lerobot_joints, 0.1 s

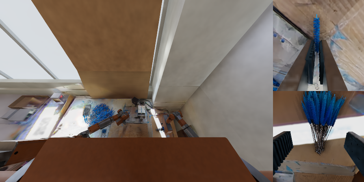R joints 109 -72 -118 -78 25 88 107, 321 -294 77, 0 0 -100, -100 -10 0, 70. L joints -103 -93 144 -62 -9 73 89, 397 164 28, 0 1 -100, -64 76 0, 5. Torso joints 425. Base. Camera 60 0 985, 66 0 -75, 0 -100 -1
{"right_j1.pos": 109.2, "right_j2.pos": -71.7, "right_j3.pos": -118.3, "right_j4.pos": -78.4, "right_j5.pos": 24.6, "right_j6.pos": 88.1, "right_j7.pos": 106.6, "right_grip.pos": 80, "left_j1.pos": -103.4, "left_j2.pos": -93.1, "left_j3.pos": 144.0, "left_j4.pos": -62.5, "left_j5.pos": -9.1, "left_j6.pos": 73.3, "left_j7.pos": 89.0, "left_grip.pos": 6, "t1.pos": 425.0, "forward.pos": 0.0, "left.pos": 0.0, "turn_left.pos": 0.0}

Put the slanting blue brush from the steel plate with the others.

{"right_j1.pos": 109.2, "right_j2.pos": -71.7, "right_j3.pos": -118.3, "right_j4.pos": -78.4, "right_j5.pos": 24.6, "right_j6.pos": 88.1, "right_j7.pos": 106.6, "right_grip.pos": 79, "left_j1.pos": -102.7, "left_j2.pos": -92.3, "left_j3.pos": 144.0, "left_j4.pos": -65.9, "left_j5.pos": -9.1, "left_j6.pos": 75.6, "left_j7.pos": 88.5, "left_grip.pos": 0, "t1.pos": 425.0, "forward.pos": -0.1, "left.pos": 0.0, "turn_left.pos": 0.0}
